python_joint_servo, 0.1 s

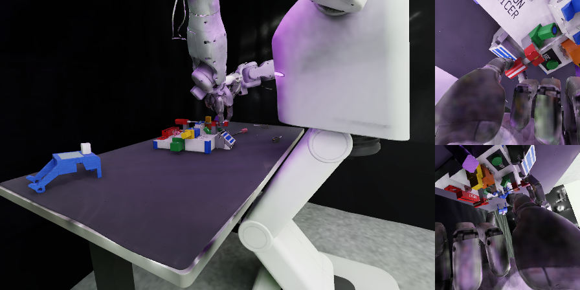R joints 58 -60 21 101 -106 1 12, 443 -114 176, 2 57 -82, -90 -35 -26, 36, tips -41 -72 200, -38 -116 199, -18 -75 99, 1 -78 90, 19 -87 80. L joints 119 -17 -58 99 -111 -19 5, 370 3 96, 14 -2 -99, 21 -98 5, 16, tips -41 84 194, -40 109 195, -17 75 101, 3 76 93, 21 82 84. Camera -30 775 243, 47 -85 -26, -88 -48 0
right.servo_j([1.012, -1.054, 0.360, 1.756, -1.846, 0.009, 0.214])
right.gripper.move(0.036)
right.move_thumb(-0.041, -0.072, 0.200)
right.move_index(-0.038, -0.116, 0.199)
right.move_middle(-0.018, -0.075, 0.099)
right.move_ring(0.001, -0.078, 0.090)
right.move_little(0.019, -0.087, 0.080)
left.servo_j([2.082, -0.288, -1.006, 1.733, -1.942, -0.327, 0.087])
left.gripper.move(0.016)
left.move_thumb(-0.041, 0.084, 0.194)
left.move_index(-0.040, 0.109, 0.195)
left.move_middle(-0.017, 0.075, 0.101)
left.move_ring(0.003, 0.076, 0.093)
left.move_little(0.021, 0.082, 0.084)

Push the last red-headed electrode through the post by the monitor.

right.gripper.move(0.038)
right.move_index(-0.037, -0.115, 0.199)
left.servo_j([2.079, -0.288, -1.006, 1.720, -1.939, -0.332, 0.098])
left.gripper.move(0.000)
